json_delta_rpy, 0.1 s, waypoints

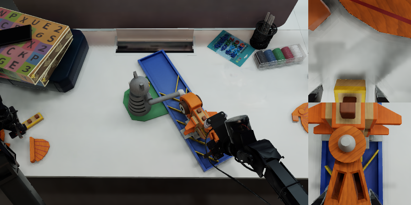R 289 -191 126, 46 20 -87, 46 -89 4, 41. L 384 538 19, 1 0 -100, 76 65 0, 53. Camera 5 1 938, 47 2 -88, 0 -100 -2

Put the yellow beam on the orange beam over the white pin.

{"right": {"position": {"x": -0.1, "y": 0.1, "z": 0.0}, "rotation": {"roll": 0.6, "pitch": 0.2, "yaw": -0.2}, "grip": 0.00}, "left": {"position": {"x": 1.2, "y": -0.4, "z": -4.2}, "rotation": {"roll": 0.0, "pitch": 0.4, "yaw": -0.1}}}
